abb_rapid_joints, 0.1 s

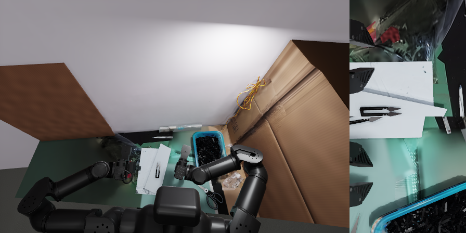R joints -85 -32 109 -141 -148 -37 -86, 281 -40 108, 18 -2 -98, -22 -98 -1, 29. L joints -111 94 -125 -146 144 32 72, 267 259 107, 16 1 -99, 1 -100 -1, 40. Camera 71 12 1225, 46 2 -89, 7 -100 2
T_ROB_R: MoveAbsJ [-85.0,-32.4,108.7,-140.9,-148.0,-37.3,-86.0], vmax, fine, tool0;
T_ROB_R: g_MoveTo 28.8;
T_ROB_L: MoveAbsJ [-111.3,93.9,-125.5,-145.7,144.2,31.7,72.0], vmax, fine, tool0;
T_ROB_L: g_MoveTo 39.5;

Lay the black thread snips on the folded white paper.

T_ROB_R: g_MoveTo 30.2;
T_ROB_L: MoveAbsJ [-111.7,95.4,-125.0,-145.4,143.7,32.9,71.6], vmax, fine, tool0;
T_ROB_L: g_MoveTo 40.2;
